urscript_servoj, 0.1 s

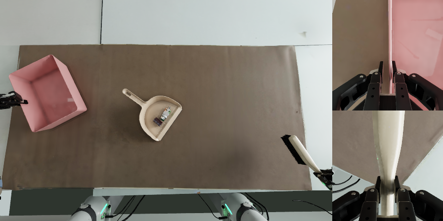R joints -35 -31 -4 -151 -12 115 -62, 254 -653 143, -16 -7 -98, 50 -87 -2, 21. L joints -5 23 34 -100 -23 119 14, 578 701 79, 5 -10 -99, 46 -88 12, 18. Camera 456 -1 756, 12 0 -99, -1 -100 0
servoj([-0.6108, -0.5396, -0.0684, -2.6288, -0.2016, 2.0087, -1.0765]) # right
rq_move(194) # right
servoj([-0.0907, 0.4063, 0.5871, -1.7533, -0.4065, 2.0781, 0.2517]) # left
rq_move(202) # left

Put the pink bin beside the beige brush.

rq_move(255) # right
servoj([-0.0999, 0.3895, 0.5890, -1.7801, -0.4021, 2.0903, 0.2476]) # left
rq_move(255) # left
